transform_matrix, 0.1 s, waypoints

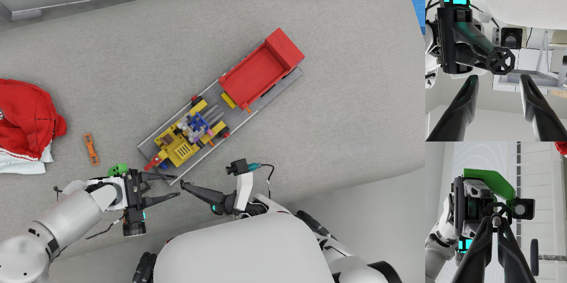R 205 47 119, 55 81 21, -3 27 -96, 6. L 214 83 138, -8 -85 -52, 100 -4 -8, 30. Camera 204 9 1023, 9 -3 -100, -22 -97 1
right matrix: 0.832 -0.029 0.555 0.205 -0.528 0.269 0.806 0.047 -0.172 -0.963 0.208 0.119; gripper: 0.006
left matrix: -0.044 0.996 -0.078 0.214 0.524 -0.044 -0.851 0.083 -0.851 -0.078 -0.519 0.138; gripper: 0.030

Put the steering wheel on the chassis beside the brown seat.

right matrix: 0.831 -0.035 0.555 0.205 -0.527 0.269 0.806 0.046 -0.178 -0.963 0.205 0.118; gripper: 0.000
left matrix: -0.048 0.996 -0.076 0.214 0.524 -0.039 -0.851 0.079 -0.851 -0.081 -0.520 0.135
